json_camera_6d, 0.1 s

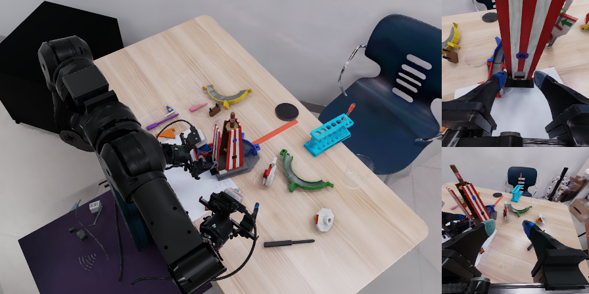R 65 127 999, 59 -47 66, 79 50 -35, 52. L -25 29 1228, 81 5 58, 34 78 -53, 52. Camera 1094, 1 -57 -82
{"right": {"position": [0.065, 0.127, 0.999], "rotation": [0.162, -0.726, -0.669, 0.793, 0.499, -0.350], "gripper": 0.052}, "left": {"position": [-0.025, 0.029, 1.228], "rotation": [0.480, -0.628, -0.613, 0.336, 0.776, -0.533], "gripper": 0.052}}

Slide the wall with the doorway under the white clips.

{"right": {"position": [0.065, 0.127, 0.999], "rotation": [0.162, -0.726, -0.668, 0.793, 0.499, -0.350], "gripper": 0.052}, "left": {"position": [-0.026, 0.030, 1.231], "rotation": [0.486, -0.631, -0.605, 0.340, 0.774, -0.534], "gripper": 0.011}}
